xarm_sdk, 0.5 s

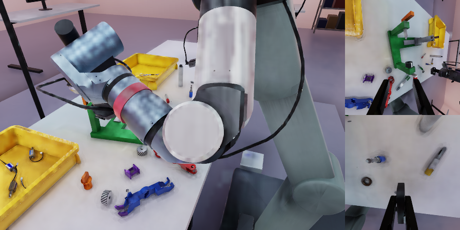R 153 -344 72, 1 0 -100, 15 -99 0, 14. L 285 216 207, 26 -55 -79, 1 -82 58, 45. Camera -87 676 538, 33 -77 -54, -92 -39 -1
right.set_servo_cartesian([153.2, -343.8, 72.2, -179.8, -0.5, 8.5])
right.set_gripper_position(260)
left.set_servo_cartesian([285.4, 216.1, 206.5, 144.0, -11.6, 9.3])
left.set_gripper_position(850)

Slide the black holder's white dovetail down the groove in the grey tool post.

right.set_servo_cartesian([172.1, -322.8, 90.2, -179.9, 0.1, 15.9])
right.set_gripper_position(0)
left.set_servo_cartesian([285.4, 216.2, 206.5, 144.1, -11.6, 9.3])
